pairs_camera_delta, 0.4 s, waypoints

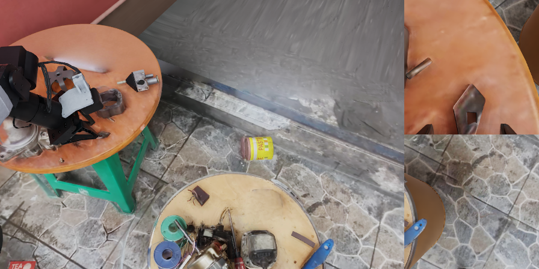R 374 78 443, 0 12 99, 100 -1 0, 98. L -253 -15 720, 51 25 82, 39 79 -48, 36. Camera 705, 0 -55 -83

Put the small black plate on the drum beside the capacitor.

R: position x=+0 y=+0 z=+0 | L: position x=+10 y=+23 z=+36 rotation rx=-0.3 ry=+0.2 rz=-0.7 grip=+1
